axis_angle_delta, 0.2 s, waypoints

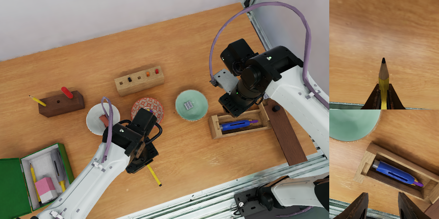R 286 -256 154, -1 0 -100, 35 -94 0, 34. L 222 41 58, -16 -11 -98, 27 -96 6, 7. Camera 153 -3 759, 29 -9 -95, -29 -96 0

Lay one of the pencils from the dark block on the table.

right position: 0.0 0.0 0.0; gripper: 3.4
left position: -2.1 0.6 -3.4; rotation: 0.45 0.67 0.60 7.0; gripper: 0.1
